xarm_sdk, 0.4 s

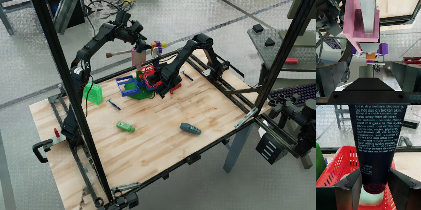R 137 -112 124, 95 -4 -30, -4 -100 1, 28. L 169 -72 318, -17 -84 -52, 98 -20 0, 79. Camera -791 462 1036, 57 -36 -74, -53 -85 0
right.set_servo_cartesian([136.7, -111.8, 124.5, 178.1, -72.7, -0.6])
right.set_gripper_position(295)
left.set_servo_cartesian([169.2, -72.3, 318.0, -179.9, 58.9, 78.8])
left.set_gripper_position(845)

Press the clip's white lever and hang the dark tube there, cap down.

right.set_servo_cartesian([152.6, -106.5, 124.5, 185.2, -75.4, -7.9])
right.set_gripper_position(0)
left.set_servo_cartesian([169.2, -72.3, 317.9, -179.7, 58.9, 78.9])
left.set_gripper_position(850)
